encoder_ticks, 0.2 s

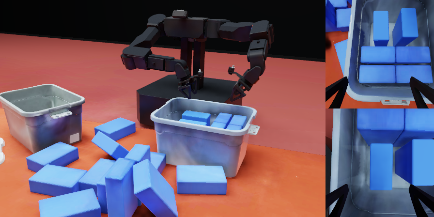R joints -65 0 90 -88 -64 8 63, 326 188 337, -4 42 -91, 99 10 1, 98. L joints 93 -58 -112 52 3 -76 45, 447 457 404, 5 -56 -82, -100 -10 1, 98. Camera 1909 852 879, -83 -44 -34, -47 88 0
1311,2049,3077,1052,1317,2139,2770,98,3107,1391,772,2639,2078,1183,2561,98

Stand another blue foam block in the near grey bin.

done
